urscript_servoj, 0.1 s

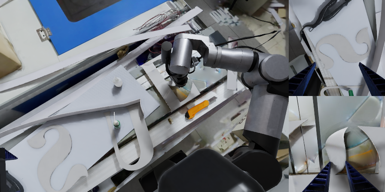R joints -94 -73 75 -97 -97 91 48, 395 -270 33, 0 -17 -98, -100 1 0, 36. L joints 15 139 23 -77 130 90 11, 363 425 206, 4 13 -99, 97 -26 0, 102. Camera 214 23 784, 25 -16 -95, -53 -85 0
servoj([-1.6493, -1.2672, 1.3114, -1.6865, -1.6866, 1.5816, 0.8315]) # right
rq_move(166) # right
servoj([0.2594, 2.4221, 0.3978, -1.3498, 2.2773, 1.5740, 0.1974]) # left
rq_move(4) # left

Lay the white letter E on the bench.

servoj([-1.6236, -1.2489, 1.3289, -1.6955, -1.6637, 1.5521, 0.8491]) # right
rq_move(255) # right
rq_move(3) # left
